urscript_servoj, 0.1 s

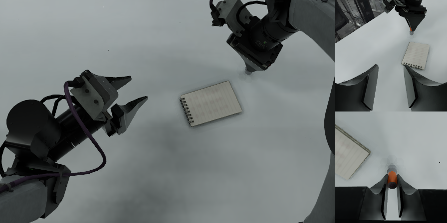R joints 5 116 86 -46 -16 -53, 411 -170 47, 20 30 -93, 86 -50 2, 14. L joints -9 71 10 60 39 11, 293 79 149, 66 -75 -2, -74 -65 -17, 45. Camera 0 1 702, 41 2 -91, 1 -100 -2
servoj([0.0937, 2.0204, 1.4948, -0.8019, -0.2873, -0.9178]) # right
rq_move(215) # right
servoj([-0.1625, 1.2326, 0.1708, 1.0401, 0.6872, 0.1911]) # left
rq_move(122) # left

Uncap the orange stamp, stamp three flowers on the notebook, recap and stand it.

servoj([0.0957, 2.0231, 1.5014, -0.8038, -0.2898, -0.9150]) # right
rq_move(255) # right
rq_move(121) # left
